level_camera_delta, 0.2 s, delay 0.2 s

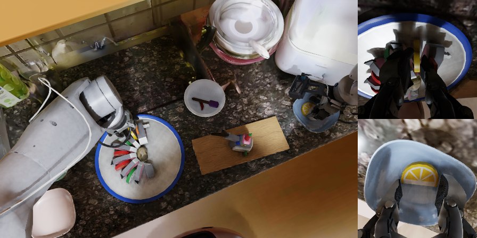R 424 799 307, -12 99 7, 49 0 87, 51. L -146 769 234, 13 99 5, 85 -13 51, 9. Camera 812, 0 94 33, 100 0 0

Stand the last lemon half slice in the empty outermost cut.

R501493500500500500456 L499498501500499500514
